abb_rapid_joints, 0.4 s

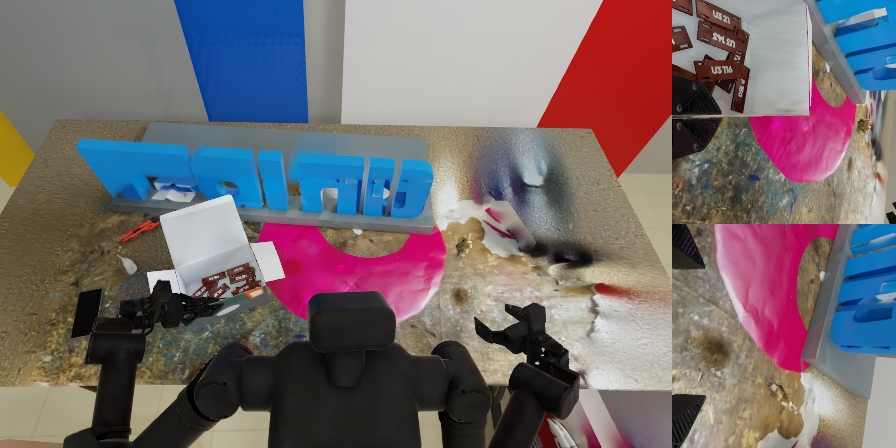R joints 34 -8 -59 -137 -5 40 74, 266 -444 160, 75 31 -59, 38 -93 -1, 103. L joints 44 45 43 -112 28 5 -78, 281 363 148, 33 -78 -54, -92 -40 2, 2. Camera -156 29 1258, 55 -2 -83, 0 -100 2
T_ROB_R: MoveAbsJ [34.4,-8.2,-58.8,-137.3,-5.0,40.0,73.9], vmax, fine, tool0;
T_ROB_R: g_MoveTo 103.0;
T_ROB_L: MoveAbsJ [43.9,45.0,43.2,-111.6,27.6,4.8,-78.2], vmax, fine, tool0;
T_ROB_L: g_MoveTo 2.3;

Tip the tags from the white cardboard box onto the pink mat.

T_ROB_L: MoveAbsJ [45.4,44.1,45.1,-116.6,28.3,7.8,-76.7], vmax, fine, tool0;
T_ROB_L: g_MoveTo 0.0;
